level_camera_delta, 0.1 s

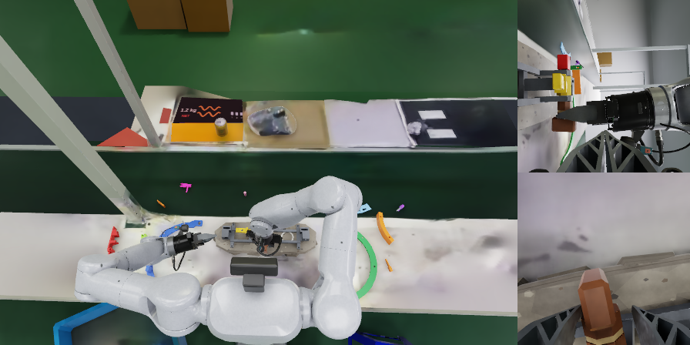R -6 1231 417, -1 100 -4, -97 0 24, 34. L -202 1157 425, 98 1 22, 2 -100 -3, 0. Camera 1317, -2 85 53, 100 2 0

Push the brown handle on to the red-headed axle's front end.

R501506500500500500501 L500500500500500500500
